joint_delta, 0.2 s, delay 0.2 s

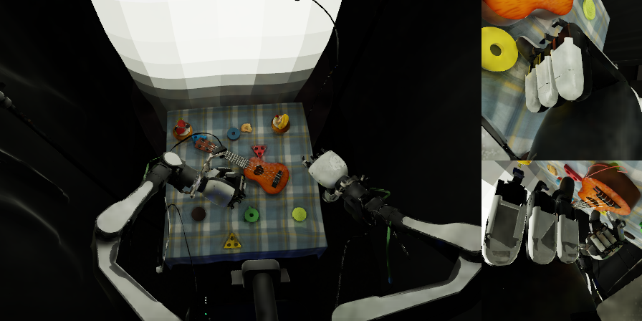R joints -55 -39 47 6 43 -73, 403 -220 67, 2 42 -91, -87 -44 -22, 93, tips 37 135 71, 40 13 87, 26 79 3, 39 82 -12, 57 74 -22. L joints 34 -81 100 97 -83 69, 434 33 22, 43 -40 -81, -71 -70 -3, 42, tips 22 -106 82, 23 -42 88, 19 -76 14, 35 -76 4, 52 -75 -7. Camera 71 33 1095, 37 -2 -93, -6 -100 -1

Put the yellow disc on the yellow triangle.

L482548448504506488494i500500500
